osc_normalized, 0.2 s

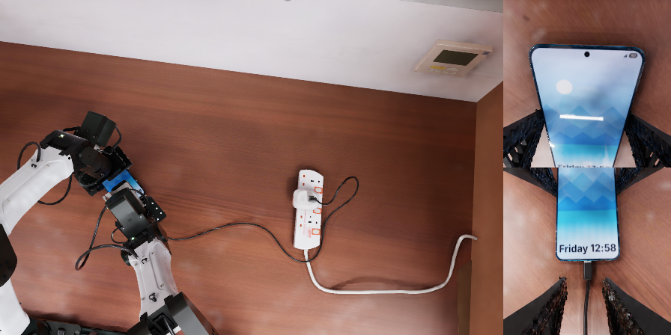R 325 77 27, 34 42 -84, 75 -66 -3, 35. L 407 167 13, 1 0 -100, 76 -65 0, 75. Camera 235 -231 963, 25 4 -97, 14 -99 0

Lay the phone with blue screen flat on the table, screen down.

[0.054, -0.162, 0.219, 0.267, 0.147, -0.085, -0.10, 0.023, -0.030, 0.119, -0.102, -0.065, -0.040, 0.23]
